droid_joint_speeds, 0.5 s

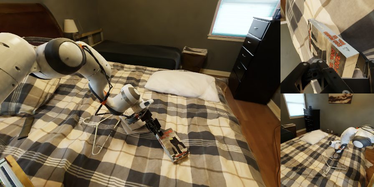R joints 18 65 -25 -86 -40 127 53, 630 -205 61, -13 -80 -58, 27 54 -80, 54. Camera 117 -403 695, 70 46 -55, 57 -82 3

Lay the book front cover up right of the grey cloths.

[-0.06, -0.01, 0.03, -0.03, 0.00, 0.12, 0.02, 0.38]
